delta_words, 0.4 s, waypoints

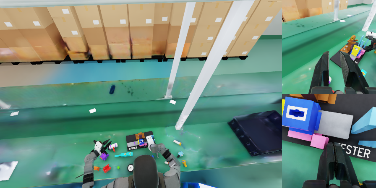R 51 1105 352, -29 85 43, 92 11 39, 0. L -252 895 313, 58 23 78, 80 0 -60, 17. Camera 1129, -1 75 66, 100 1 0

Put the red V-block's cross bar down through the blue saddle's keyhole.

R right 7 up 7 near 4 tipaway 0 L right 0 tipaway 0 close 1
